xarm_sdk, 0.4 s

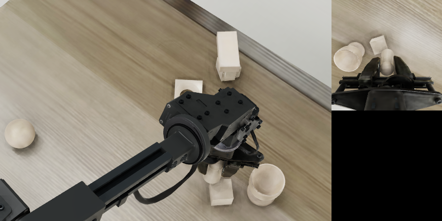R 315 -40 87, 1 1 -100, -41 91 1, 19. Camera 83 -136 750, 34 26 -90, 61 -79 0
arm.set_servo_cartesian([315.1, -39.9, 87.5, 179.3, 0.6, -155.7])
arm.set_gripper_position(320)

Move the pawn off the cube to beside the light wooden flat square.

arm.set_servo_cartesian([356.3, -1.1, 67.0, 179.8, 1.4, -155.4])
arm.set_gripper_position(117)
